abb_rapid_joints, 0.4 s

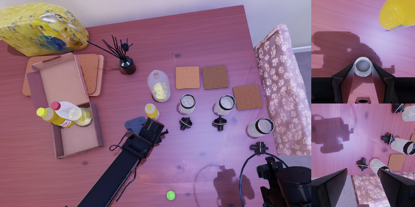R joints 18 75 88 -85 -1 95, 239 -222 240, 29 11 -95, 93 21 31, 56. L joints -31 116 82 -46 -10 -49, 372 126 31, 24 8 -97, 34 -94 1, 30. Camera 298 -5 851, 25 12 -96, 1 -99 -12
T_ROB_R: MoveAbsJ [17.8,75.5,88.1,-84.8,-0.5,95.0], vmax, fine, tool0;
T_ROB_R: g_MoveTo 56.0;
T_ROB_L: MoveAbsJ [-30.9,116.0,81.7,-45.7,-9.6,-48.5], vmax, fine, tool0;
T_ROB_L: g_MoveTo 29.7;

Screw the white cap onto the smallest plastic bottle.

T_ROB_R: MoveAbsJ [23.4,64.2,71.8,-65.4,-1.0,86.2], vmax, fine, tool0;
T_ROB_L: MoveAbsJ [-27.9,106.8,72.2,-39.2,4.1,-48.5], vmax, fine, tool0;
T_ROB_L: g_MoveTo 0.0;
